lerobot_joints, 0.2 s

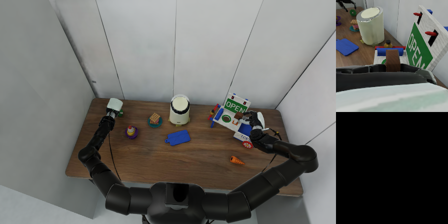R joints -80 -72 113 -9 85 6 -47, 527 -368 182, 49 74 -47, 84 -53 4, 23, tips -42 134 169, -41 182 164, -32 123 100, -54 126 97, -74 129 93. L joints -46 52 -55 35 43 8 1, 608 417 53, 26 16 -95, 95 -24 22, 61, tips 13 113 182, 14 195 175, 16 127 110, 35 129 106, 53 131 102. Camera -137 25 1165, 57 4 -82, 6 -100 0
{"right_j1.pos": -79.5, "right_j2.pos": -72.2, "right_j3.pos": 112.9, "right_j4.pos": -8.9, "right_j5.pos": 85.5, "right_j6.pos": 5.8, "right_j7.pos": -46.8, "right_grip.pos": 24, "right_thumb_x.pos": -41.7, "right_thumb_y.pos": 134.5, "right_thumb_z.pos": 168.6, "right_index_x.pos": -40.8, "right_index_y.pos": 182.2, "right_index_z.pos": 163.7, "right_middle_x.pos": -32.2, "right_middle_y.pos": 122.7, "right_middle_z.pos": 99.6, "right_ring_x.pos": -54.0, "right_ring_y.pos": 126.1, "right_ring_z.pos": 97.3, "right_little_x.pos": -73.6, "right_little_y.pos": 128.9, "right_little_z.pos": 93.4, "left_j1.pos": -46.0, "left_j2.pos": 51.5, "left_j3.pos": -54.6, "left_j4.pos": 35.2, "left_j5.pos": 43.3, "left_j6.pos": 8.1, "left_j7.pos": 0.5, "left_grip.pos": 63, "left_thumb_x.pos": 12.7, "left_thumb_y.pos": 112.8, "left_thumb_z.pos": 182.5, "left_index_x.pos": 13.6, "left_index_y.pos": 195.5, "left_index_z.pos": 175.2, "left_middle_x.pos": 16.4, "left_middle_y.pos": 127.0, "left_middle_z.pos": 109.6, "left_ring_x.pos": 34.7, "left_ring_y.pos": 129.2, "left_ring_z.pos": 105.9, "left_little_x.pos": 52.8, "left_little_y.pos": 130.6, "left_little_z.pos": 102.2}

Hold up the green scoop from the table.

{"right_j1.pos": -79.2, "right_j2.pos": -71.8, "right_j3.pos": 113.1, "right_j4.pos": -7.4, "right_j5.pos": 85.1, "right_j6.pos": 5.6, "right_j7.pos": -45.3, "right_grip.pos": 0, "right_thumb_x.pos": -41.7, "right_thumb_y.pos": 134.3, "right_thumb_z.pos": 168.6, "right_index_x.pos": -40.8, "right_index_y.pos": 182.2, "right_index_z.pos": 163.7, "right_middle_x.pos": -32.2, "right_middle_y.pos": 122.7, "right_middle_z.pos": 99.4, "right_ring_x.pos": -54.0, "right_ring_y.pos": 126.1, "right_ring_z.pos": 97.3, "right_little_x.pos": -73.6, "right_little_y.pos": 128.9, "right_little_z.pos": 93.4, "left_j1.pos": -46.0, "left_j2.pos": 51.5, "left_j3.pos": -54.6, "left_j4.pos": 35.2, "left_j5.pos": 43.3, "left_j6.pos": 8.1, "left_j7.pos": 0.5, "left_grip.pos": 72, "left_thumb_x.pos": 12.6, "left_thumb_y.pos": 113.3, "left_thumb_z.pos": 182.4, "left_index_x.pos": 13.6, "left_index_y.pos": 195.0, "left_index_z.pos": 175.3, "left_middle_x.pos": 16.4, "left_middle_y.pos": 127.0, "left_middle_z.pos": 109.6, "left_ring_x.pos": 34.7, "left_ring_y.pos": 129.2, "left_ring_z.pos": 105.9, "left_little_x.pos": 52.8, "left_little_y.pos": 130.6, "left_little_z.pos": 102.2}
